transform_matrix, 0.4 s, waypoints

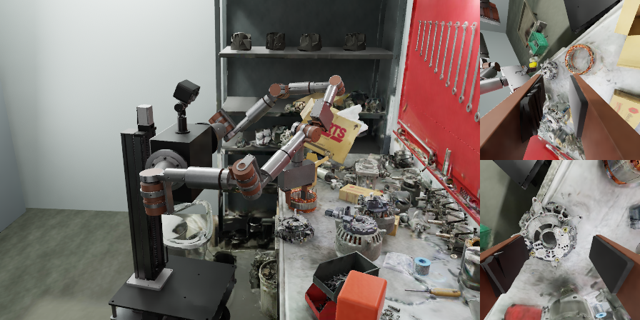R 616 -184 138, 2 4 -100, 72 69 4, 65. L 647 130 305, -23 -60 -77, 28 71 -64, 23. Base. Camera 791 -1690 848, -24 91 -34, 97 26 0
right matrix: -0.693 0.721 0.020 0.616 0.721 0.692 0.037 -0.184 0.013 0.040 -0.999 0.138; gripper: 0.065
left matrix: -0.931 0.282 -0.230 0.647 0.364 0.715 -0.597 0.130 -0.004 -0.640 -0.769 0.305; gripper: 0.023
base: 0.000 0.000 0.000

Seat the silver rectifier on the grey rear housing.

done
